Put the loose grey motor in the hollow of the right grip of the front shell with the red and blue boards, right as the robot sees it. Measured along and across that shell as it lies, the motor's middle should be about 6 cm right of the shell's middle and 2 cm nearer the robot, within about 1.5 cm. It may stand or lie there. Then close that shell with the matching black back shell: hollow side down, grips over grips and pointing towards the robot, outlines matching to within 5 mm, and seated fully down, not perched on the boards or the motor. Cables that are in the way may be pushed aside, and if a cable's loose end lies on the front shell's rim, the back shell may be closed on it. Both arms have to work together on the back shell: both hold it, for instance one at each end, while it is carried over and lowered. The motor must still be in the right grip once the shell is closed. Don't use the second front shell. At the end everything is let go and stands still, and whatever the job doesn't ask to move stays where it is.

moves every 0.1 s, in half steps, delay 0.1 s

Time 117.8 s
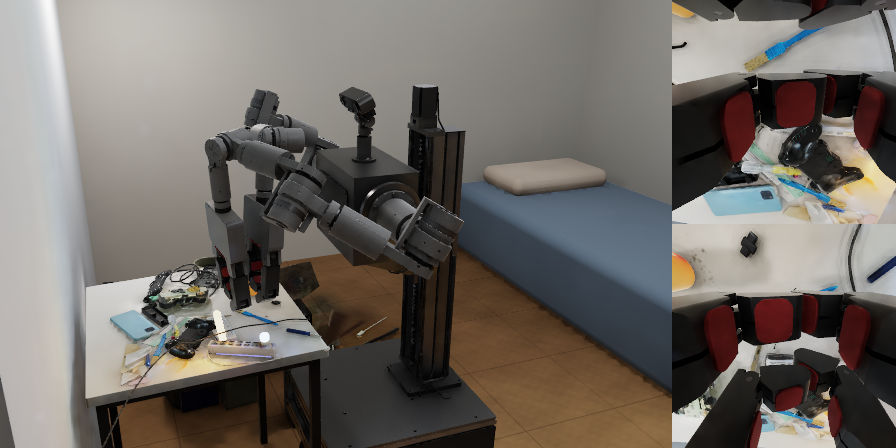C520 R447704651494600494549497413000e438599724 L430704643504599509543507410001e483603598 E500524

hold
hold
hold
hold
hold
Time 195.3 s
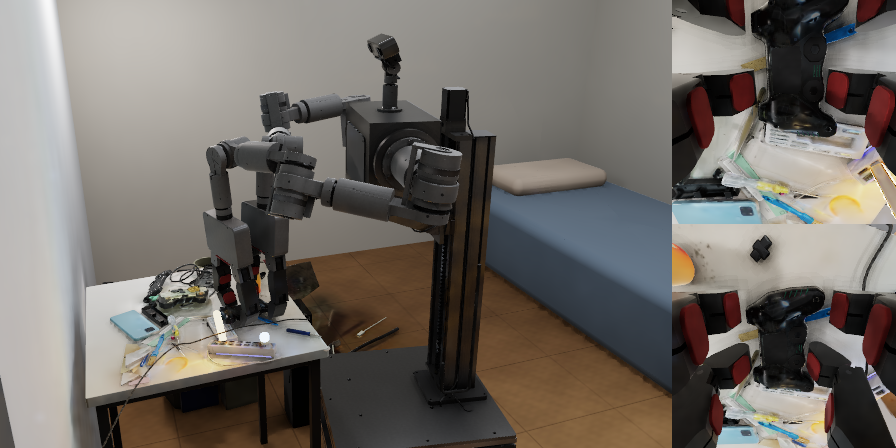C520 R447710655495600495561498421091e455601728 L431711646506600506557502418056e478595598 E500524

R500500500500500500493
R500500500500500500493
R500500500500500500493
R500500500500500500495
R500500500500500500495
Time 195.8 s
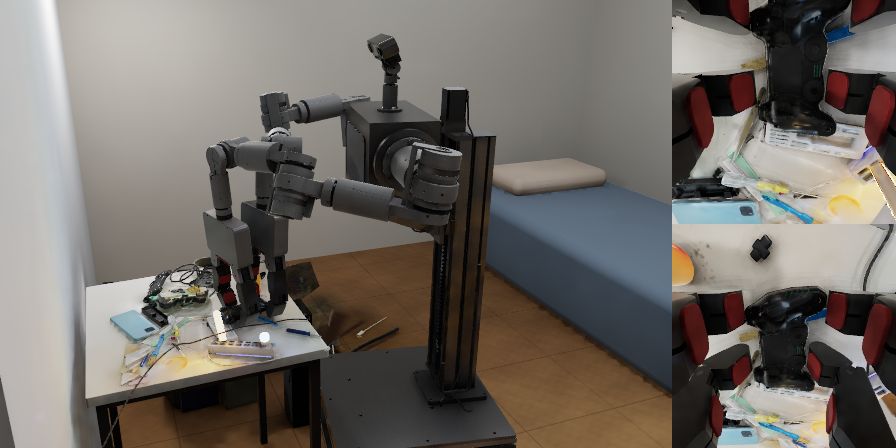C520 R447710655496600495561498421078e455601728 L431711646506600506557502418055e478594598 E500524

R500500500500500500507
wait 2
R500488498500500500490 L500488500
R500476498 L500476498
R498462502500496500490 L500460498502496498490
R497452504500492500490 L500450500503494496490
R495444507500484500490 L500444500503488496490e506478509
R492440509498480500490 L500442500502482498490
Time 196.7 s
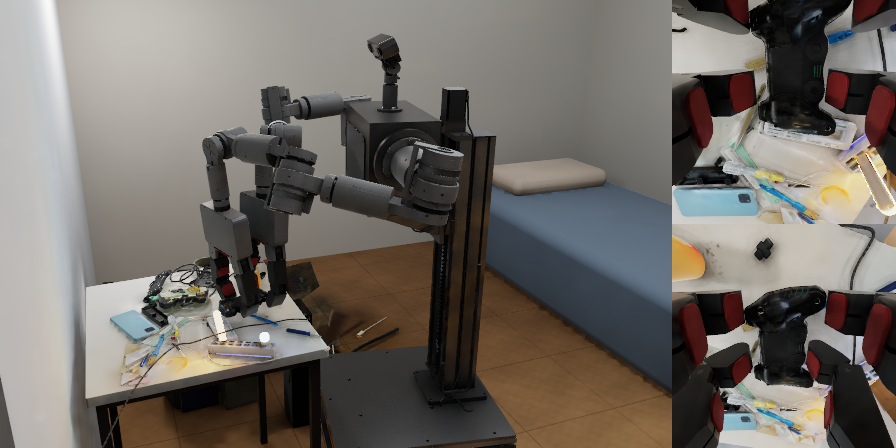C520 R447699655496600494565498424076e454596729 L431702645508599508562501421054e479590597 E500524

R492444511498474500490 L500444500500474498490
R489448514500468500490 L502446500500470498490
R489456516500466500490 L504456501500468500490
R489464518500464498490 L504462503500466500490
R489476518500464498490 L504474503500466498490
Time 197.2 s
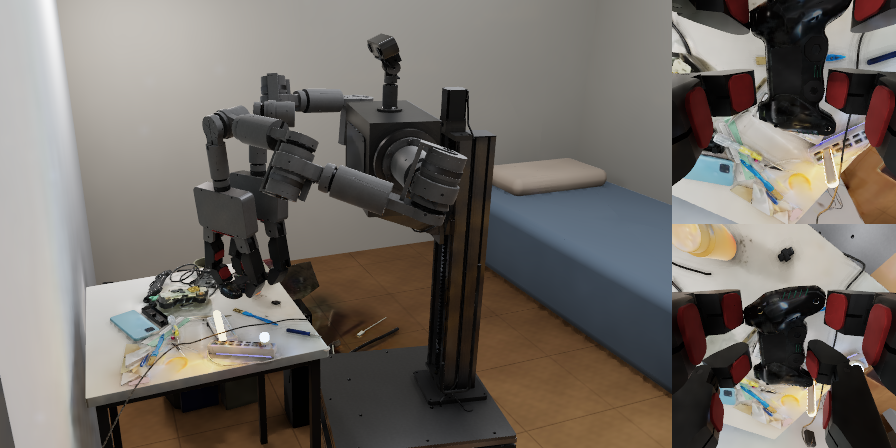C520 R444687658499600493584497446075e452589733 L432689645506599510582500443054e479582593 E500524

R489484518500464500490 L506484503500466498490
R492492511500480500490e498486510 L504492503500482500490
R492496509500480500490e499486506 L502494502502482500490
R490496510500470500490 L506496503502472500490
R493498507500478498490 L502496502500480500490
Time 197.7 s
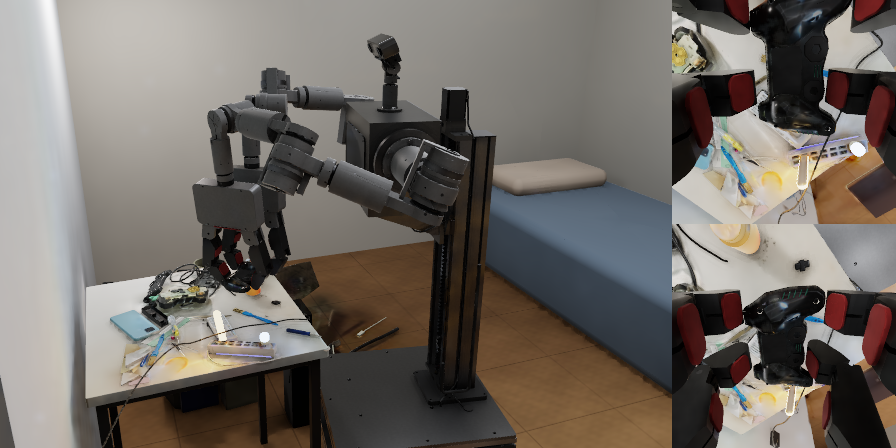C520 R442684662501600493595497470075e451586735 L433687646504599512594500466054e479577588 E500524

R493498507500480498490 L504498503500482500490
R490500510500472500490 L507500505500474500490
R493500507500478500490 L504498503500480500490
R491500506500478500490 L502498502500482500490
R491500506500476498490 L506498503500478498490
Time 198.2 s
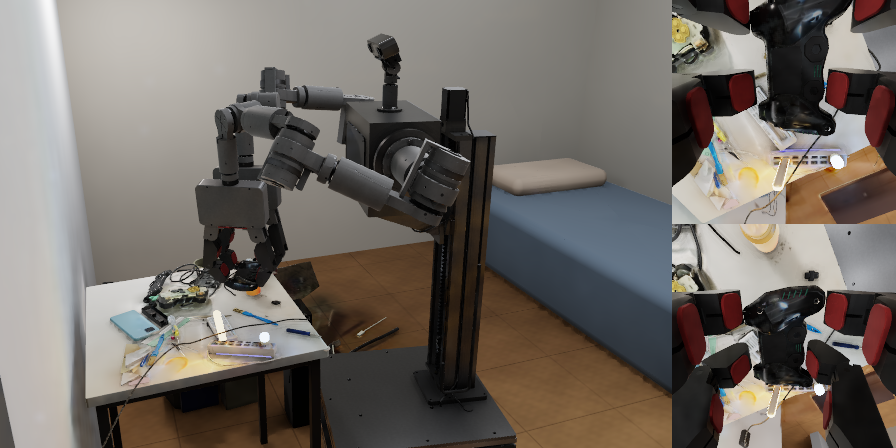C520 R440684664503600494599496489075e451586736 L434686647502599512599500485055e480573585 E500524

R493500505500478498490 L505498505502480498490
R491500505500478500490 L504500503500482500490
R491500505500478500490 L504500503500480500490
R493500505500480500490 L505498505500480500490
R493498503500484500490 L504498503500486500490
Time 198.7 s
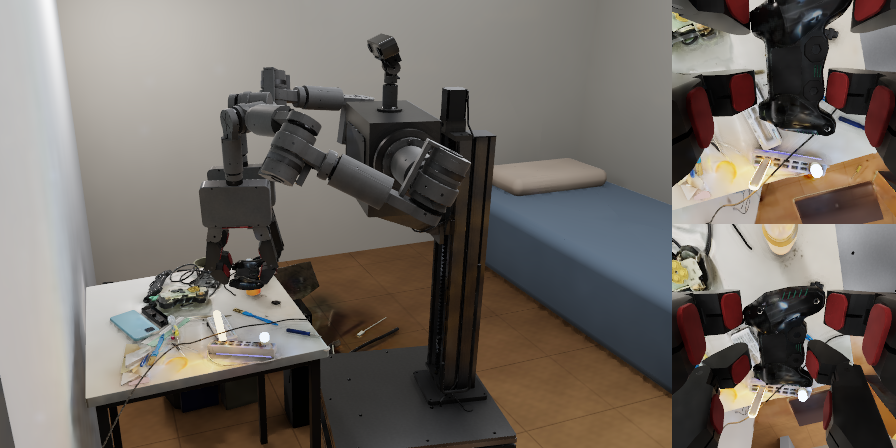C520 R437684666505600495599495509075e451586735 L436686647500599513600499505055e481570583 E500524

R494498501500484500490 L504498503500488500490
R494500501500484500490 L504500503500486500490
R496500501500484500490 L504500503500486500490e499500492
R496500501500486500490 L504498503502488500490e499500492
R496500501500488498490 L502498502502490500490
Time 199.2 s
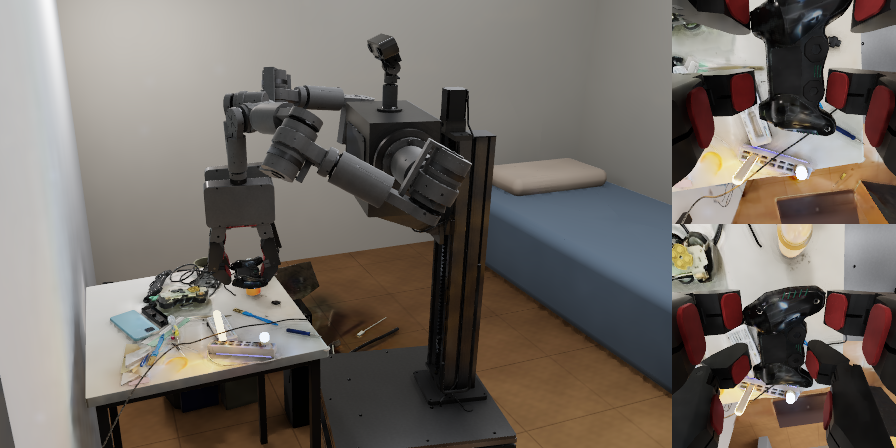C520 R435684666506600496597495522075e452586734 L436686648498599513598500518055e482568583 E500524

R498500502500492500490 L500500502500494500490
R498500502500492500490 L502500502500494500490
R496500501500488500490 L504500503500490500490
R496500499500486500490 L502498502500488500490
R496500501500486500490 L502498502500488500490
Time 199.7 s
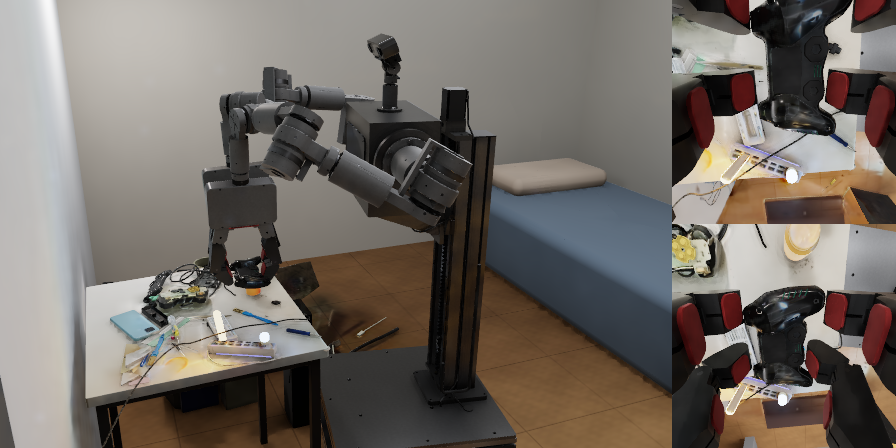C520 R435684666507600497595494531074e454586732 L437686648497599513596499527055e482567582 E500524

R496500501500486500490 L504500503500488500490
R496500499500490498490 L504500503500492500490
R496500499500490498490 L502498502500492500490
R496500499500486500490e503500494 L504498503500488498490e498502498
R496500501500486500490e503500496 L504500503500488498490e499502496
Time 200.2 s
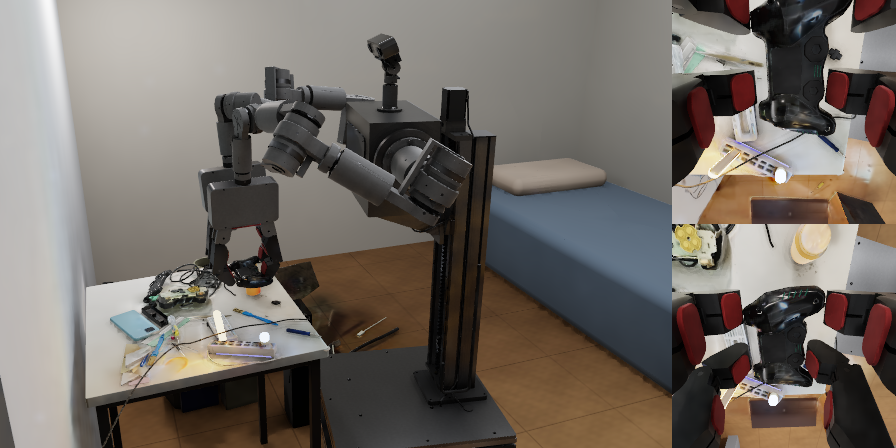C520 R433684666508600497591494541074e456585729 L438686648497599512593499538056e483566582 E500524

R498500500500490500490 L502500502500492500490
hold
hold
hold
hold
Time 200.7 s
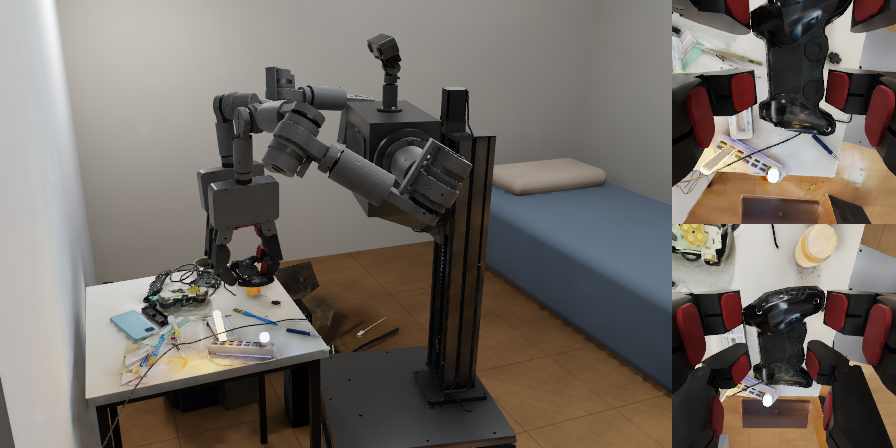C520 R433684667508600498589494545074e457585729 L438686649496599512591498541056e482566583 E500524

B502496495
B502491489
B503487484
B503483483
B503481480
B503480478
B503480478
B503480478
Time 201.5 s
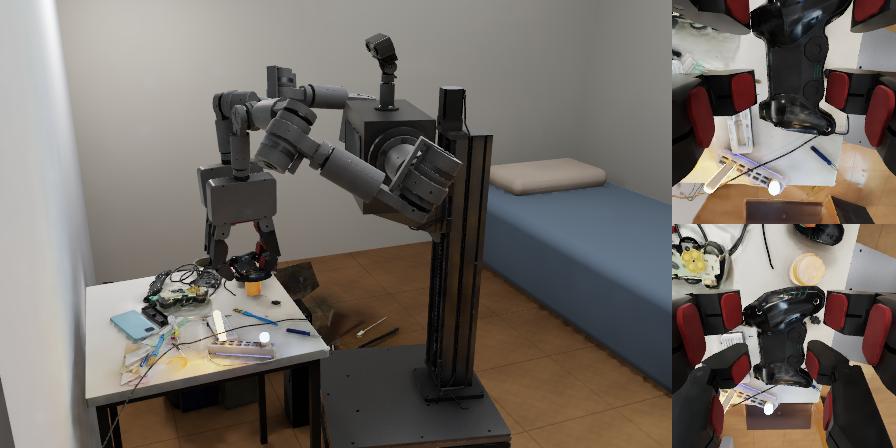C520 R430684677508600498591494541074e457585737 L435686659497599512593498537056e477566591 E500524

B502480478
B502480478
B501479478
B501479478
B501479477
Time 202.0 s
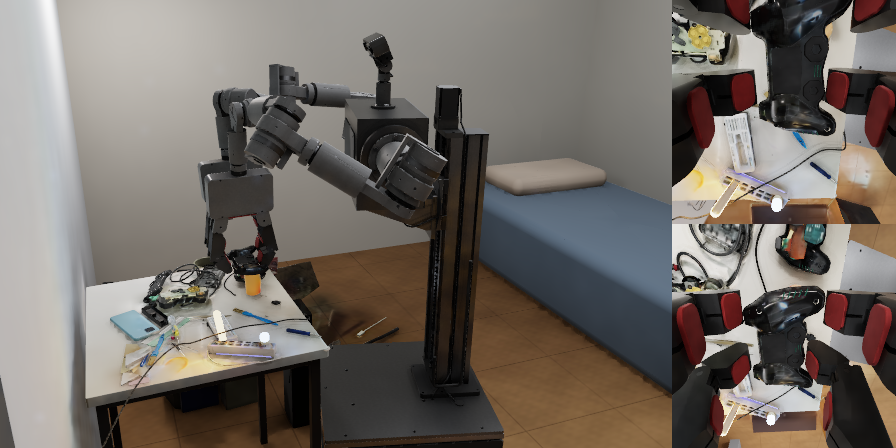C520 R428684689508600497593494536074e458585748 L432686671497599513594498533056e471566600 E500524

B501479477
B501480477
B501480478
B501480478
B501479478
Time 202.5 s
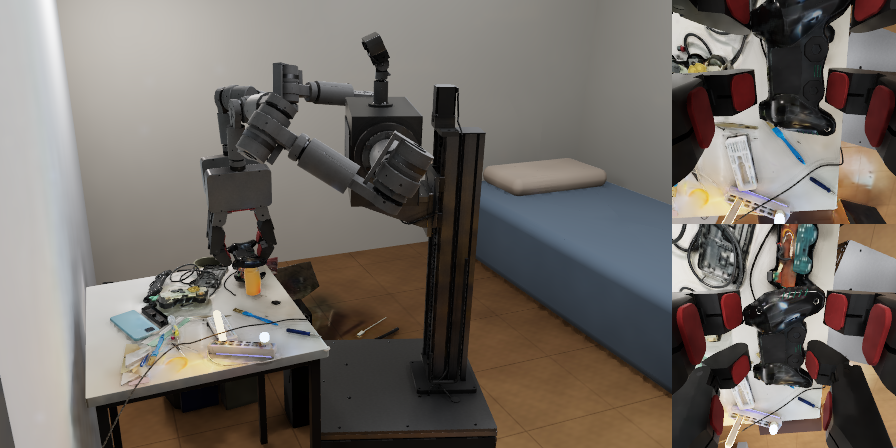C520 R427684701507600497595494532074e460585759 L430686683498599513596498528056e465566611 E500524

B501479478
B501479478
B501479477
B501480477
B501480477
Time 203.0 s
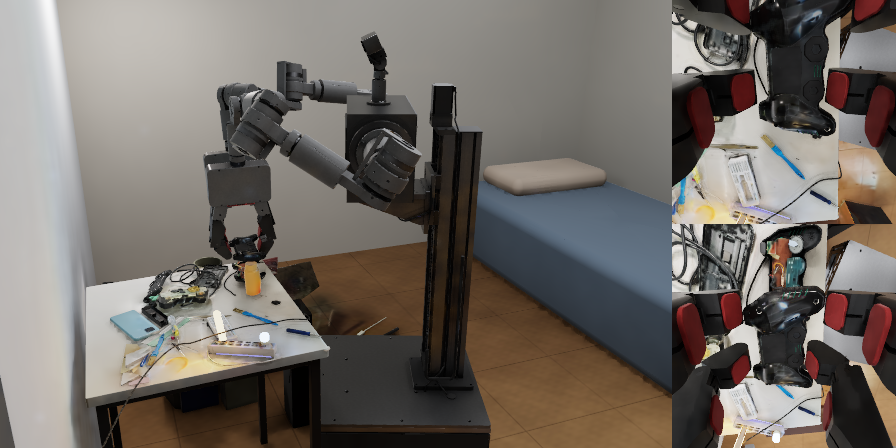C520 R427684713507600497596494527074e462585769 L429686695499599513597498523056e461566621 E500524

B500485483
B500489489
B499494494
hold
hold
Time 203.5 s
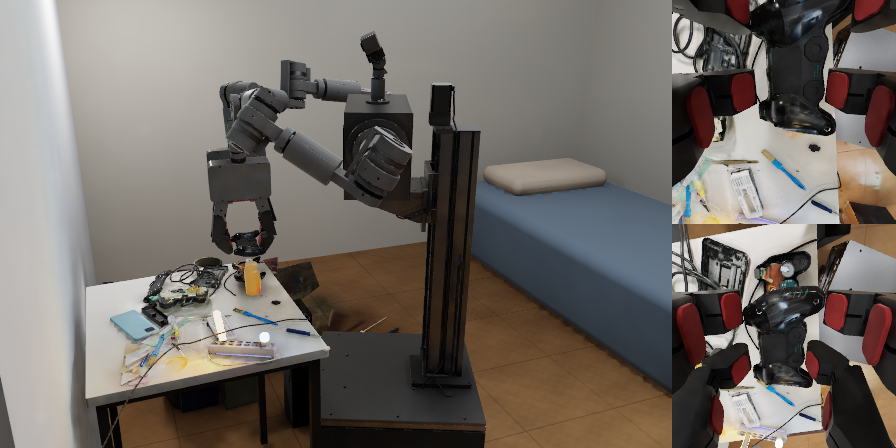C520 R427684721507600496597494524074e463585776 L428686703499599513598498520056e458566628 E500524

hold
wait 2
R499500512 L499500512
R497502524498502500490 L495502522
R495502524e480508549 L497502522
R495504524 L497504524498500500490
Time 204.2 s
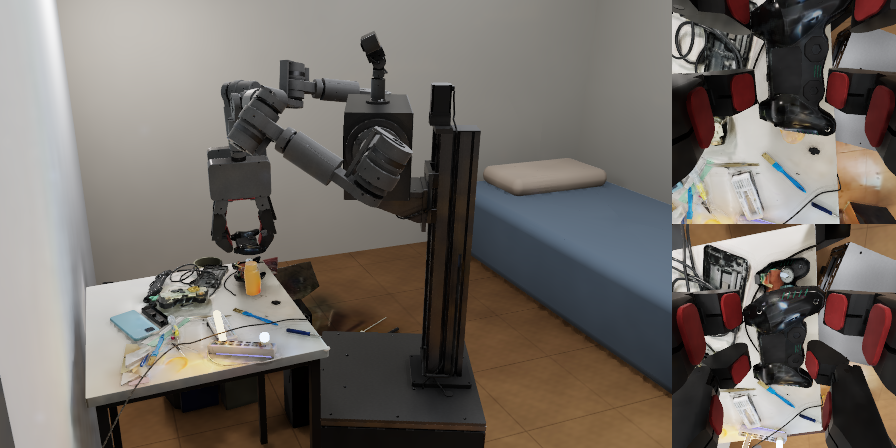C520 R426684724507600495597494524074e461586781 L427686706498599513598499520056e459567632 E500524

R495506526498502500490 L495506526
R495506526 L497506526
R497514520 L497514518498500500490
R497524514498502500490 L499522512
R498526510 L500524510
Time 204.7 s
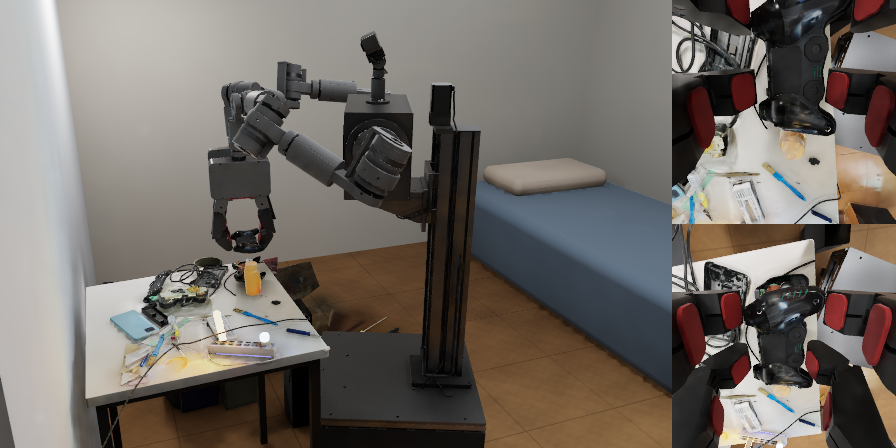C520 R426687730507600494597495524074e458589790 L427689711499599511598499520056e460572639 E500524

R500524504498502500490 L500524506498500500490
R500522500 L500522502e494524508
R500522500 L500522500e492522502
R500518500498504500490 L498518498
R500516500 L500516498
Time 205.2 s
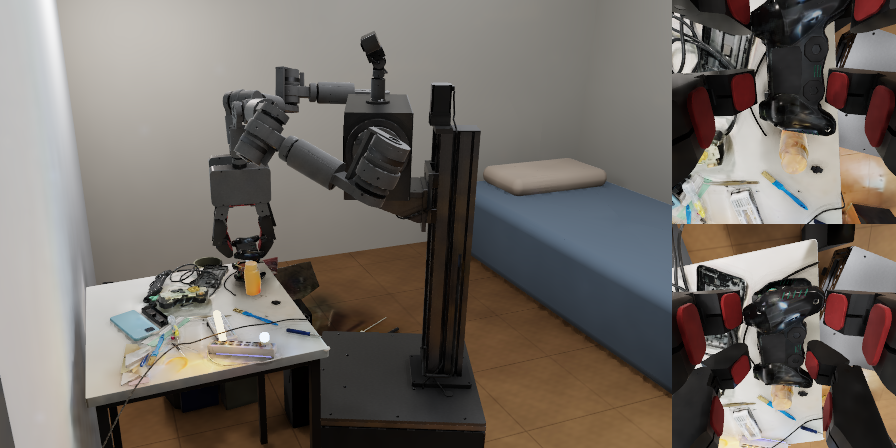C520 R426693731507600493597495523074e457592794 L426695712498599510598500519056e459576641 E500524

R500516498 L500516498
R500516498 L500514498
R500514498 L500512498
R500512498 L500512498e496514502
R498506498 L500508500e496514502
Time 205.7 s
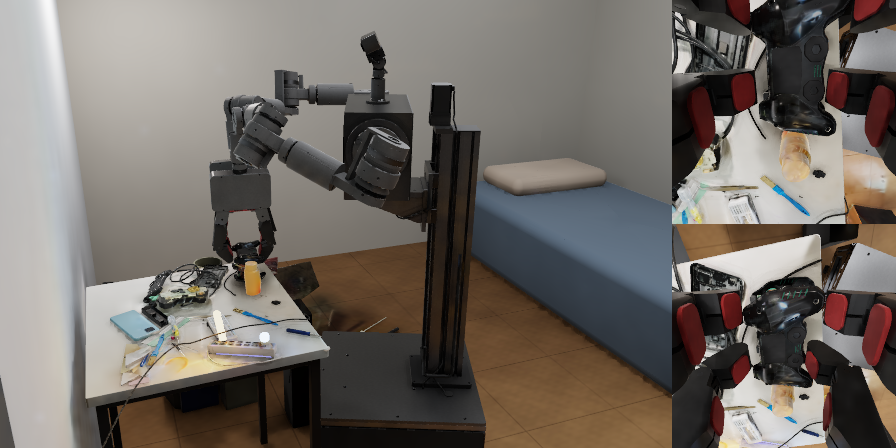C520 R426697730507599492597495523074e457595795 L426698712498599510598500519056e458577640 E500524

R500506500 L498506498
R500508498 L500508498
R500508498 L500508498
R500508498 L498508498
R500508498 L500506500e498512504
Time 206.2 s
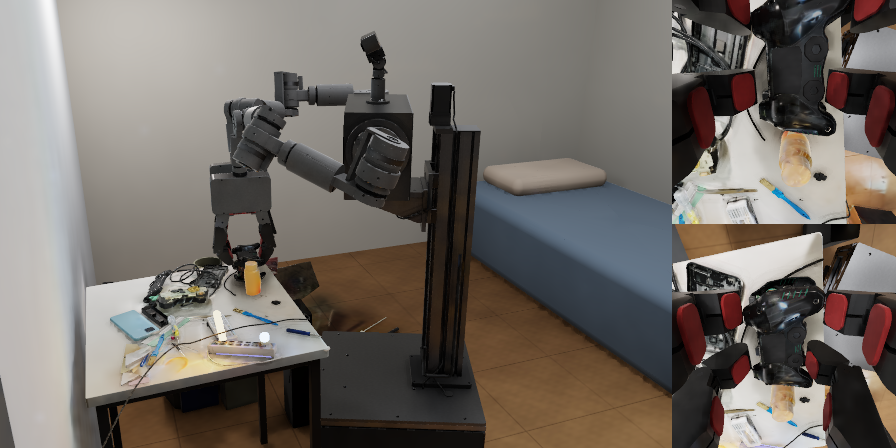C520 R426699730507599492597495523074e457596795 L426700712498599510598500519056e457579640 E500524

R500506500 L500506500
R500504500 L500506498
R500504500 L500504500
R500504498 L500504500
R498504498 L500504500
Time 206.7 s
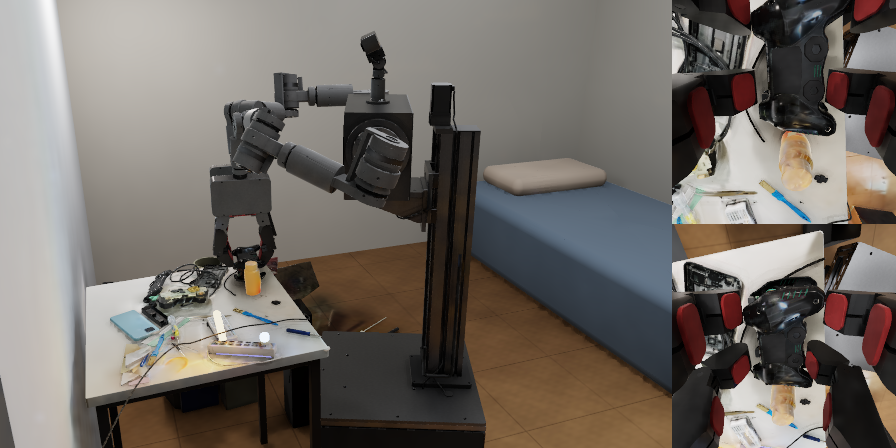C520 R426700730507599492597495523074e457597795 L426702711498599510598500519056e457580639 E500524

R500504500 L500504500
R500506500 L498504498e498512502
R500506498 L500504498e498514502
R500504498 L500506498
R500504500 L500506500
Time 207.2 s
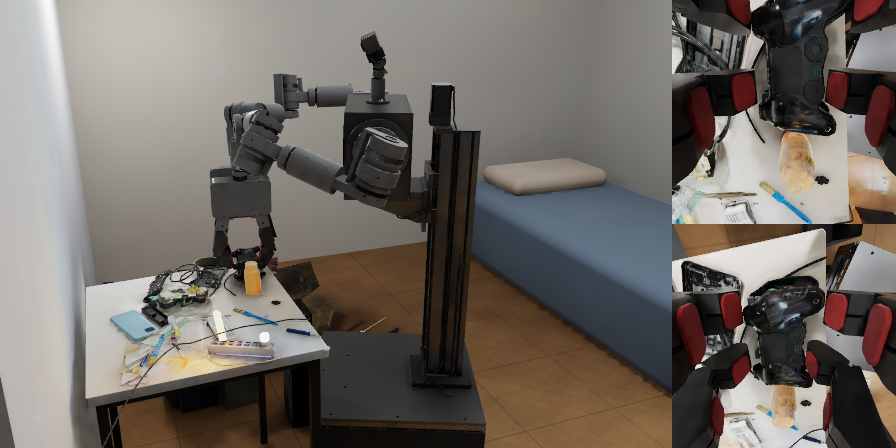C520 R426702729507599492597495523074e457597795 L426703711498599510598500519056e456582639 E500524

R500504500 L498504500
R500504498 L498504500
R500504500 L500504498
hold
Le500508506
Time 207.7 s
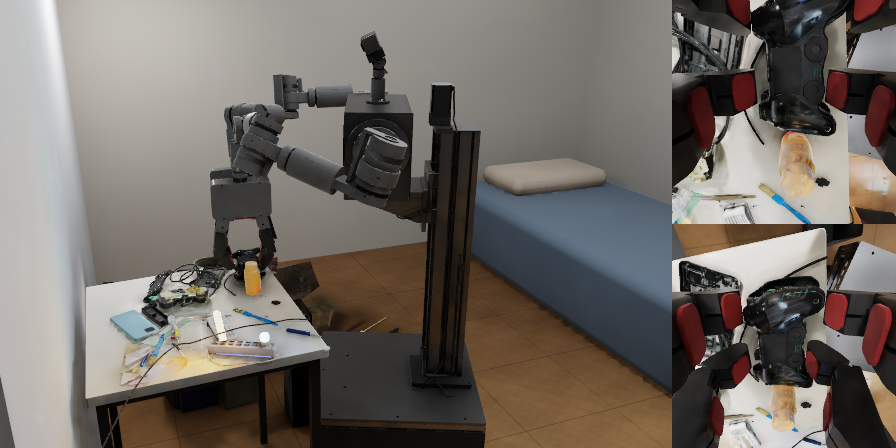C520 R426702729507599492597495523074e457598795 L427704711498599510598500519056e456582638 E500524

Le500508506
hold
hold
hold
R498504504 L500502506498498500490
R496508508500498500490 L498506510
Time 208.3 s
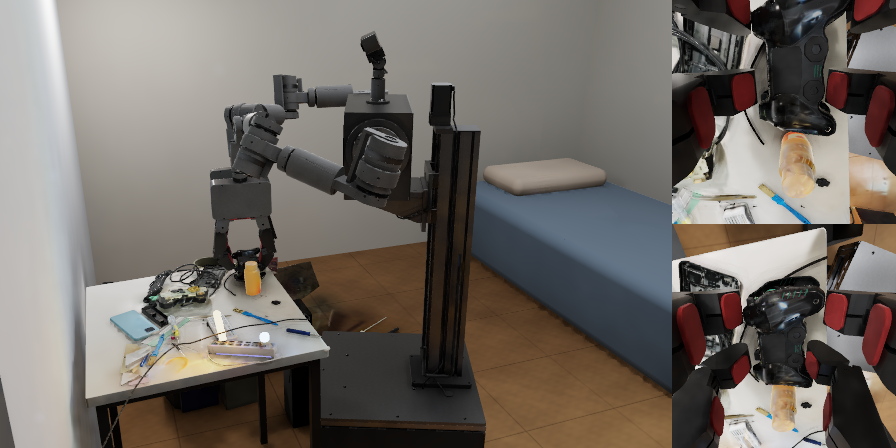C520 R426703729507599492597495523074e457598795 L427704711498600510598500519056e456583639 E500524

R496510508 L498510508
R496512506 L498512506498498500490
R498510504 L500512506
R498508502498498500490 L500510504
R498508502 L500506502
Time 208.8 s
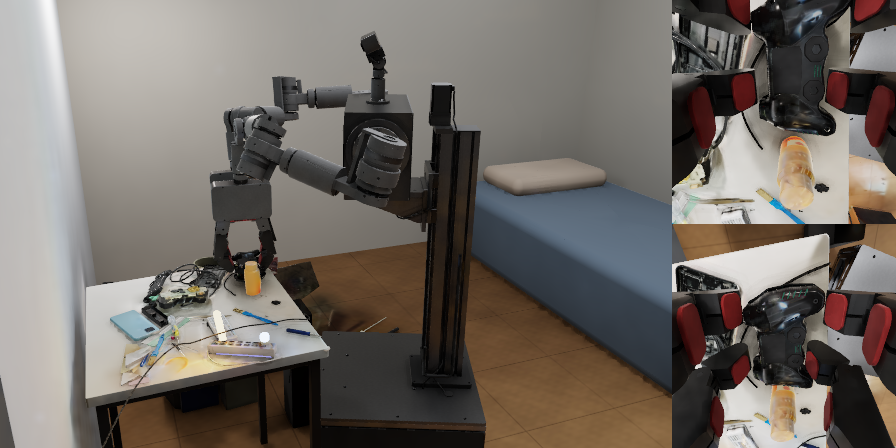C520 R425706731507599492597495524074e456599796 L426707713498600508598500520057e457585643 E500524

R500504500 L500504500
R500502500
L502502500
R500500500500500500540 L502500502500500500540
R500500500500500500540 L500498502500500500540
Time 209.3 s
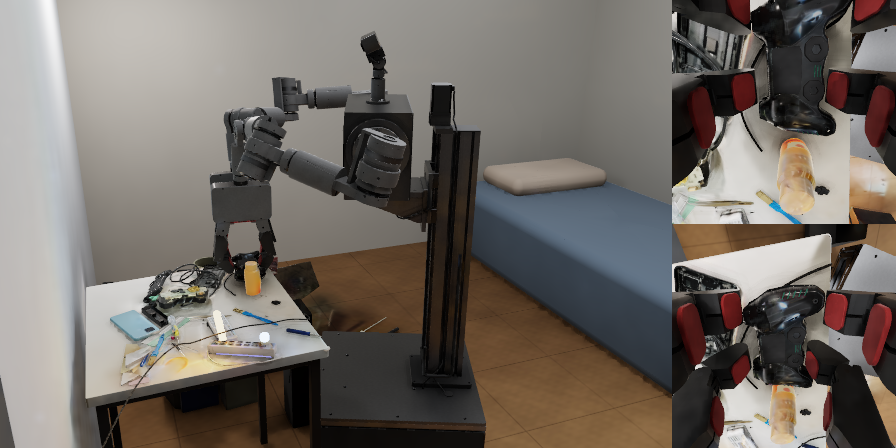C520 R425706731507599491597495524078e456600797 L426707713498600509598500521057e457586643 E500524

R500498500500502500525 L500498500500500500540e496510494
L500500500500500500515e496510494
L500500500500500500525
R500498500 L500496500
R500494500 L500494500
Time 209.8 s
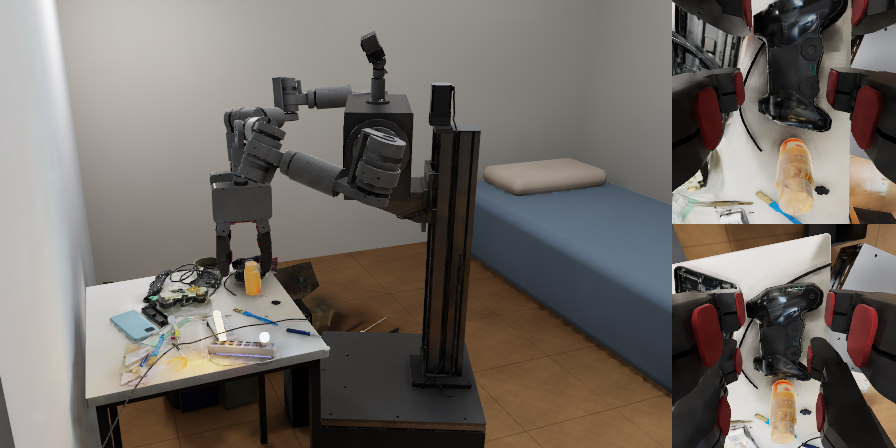C520 R425706731507599491597495524106e456600797 L426708713498600508598500520106e457587643 E500524

R500492500 L500492500
R500482500 L500482500
R500472500 L500472500
R500460500 L498460500
R500452500 L498452500
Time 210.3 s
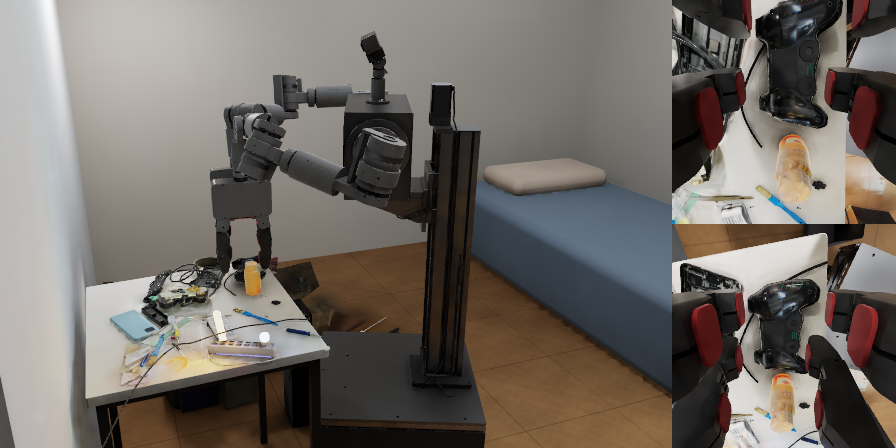C520 R425700731507599491597495524106e456597797 L426702713498600509598500521106e458584643 E500524

R500446500 L500446500
R500442502 L500442500
R500466500 L500466498
R500492500 L500490498
hold
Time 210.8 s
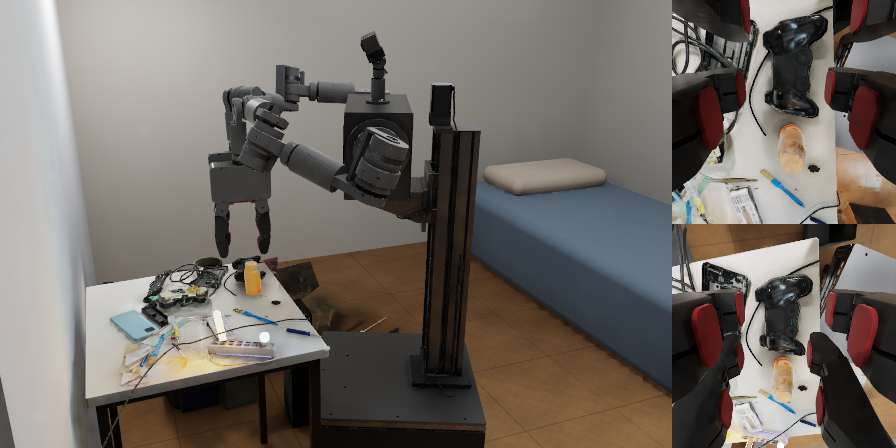C520 R425690730507599491597496524106e457591796 L426692714498600509598500521106e459580643 E500524

hold
hold
hold
hold
hold
hold
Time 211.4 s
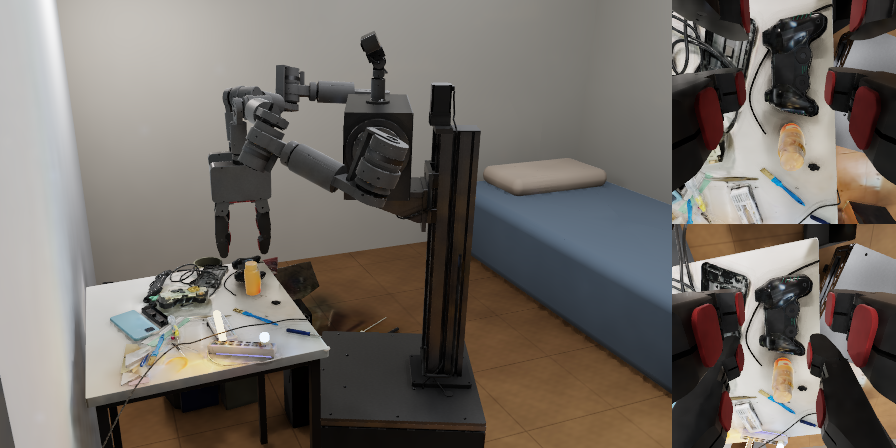C520 R425690730507599491597496524106e457591796 L426692713498600509598500520106e459579642 E500524

hold
L491464482498502504500
L482428465496504506500
L480446467498504504500
L487478475
L489488476498502502500
